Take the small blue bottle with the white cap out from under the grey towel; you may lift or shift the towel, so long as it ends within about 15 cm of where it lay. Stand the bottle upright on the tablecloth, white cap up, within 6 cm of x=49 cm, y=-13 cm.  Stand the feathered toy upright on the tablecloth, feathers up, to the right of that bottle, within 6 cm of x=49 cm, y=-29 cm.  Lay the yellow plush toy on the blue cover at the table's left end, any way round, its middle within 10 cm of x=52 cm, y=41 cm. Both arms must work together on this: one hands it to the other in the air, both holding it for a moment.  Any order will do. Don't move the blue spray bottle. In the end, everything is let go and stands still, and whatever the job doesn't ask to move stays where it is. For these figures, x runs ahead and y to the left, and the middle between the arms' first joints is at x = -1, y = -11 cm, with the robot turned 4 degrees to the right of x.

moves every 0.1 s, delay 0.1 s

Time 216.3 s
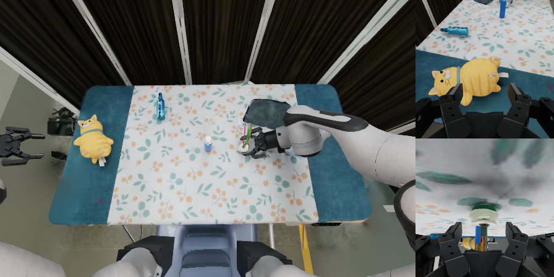C569 R540705319417556496505501400067e602581243 L350666306576561520525501403065e395574243

R516495500
R523492500
R531489501
R534487501
R537484501
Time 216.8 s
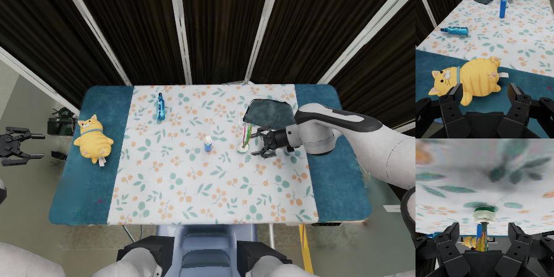C569 R551702319417556496505501400070e604579241 L350666306576561520525501403065e395574243

R539481501
R536481501
R533482500
R522488500
R514492500
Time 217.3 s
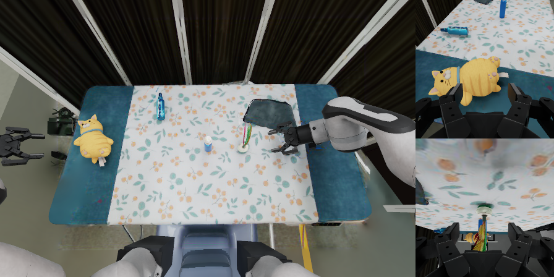C569 R570693320417556496505501400070e606577236 L350666306576561520525501403065e395574243

R504497500
hold
hold
hold
hold
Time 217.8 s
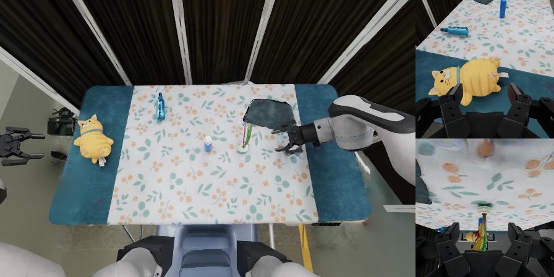C569 R572692320417556496505501400070e606577236 L350666306576561520525501403065e395574243

hold
hold
hold
hold
hold
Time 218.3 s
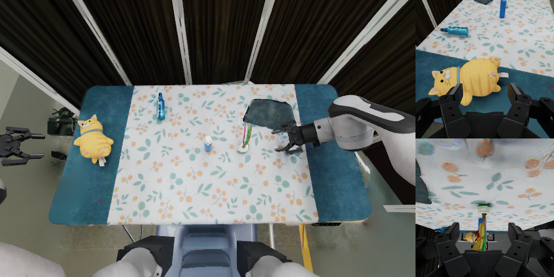C569 R572692320417556496505501400070e606577236 L350666306576561520525501403065e395574243

hold
hold
hold
hold
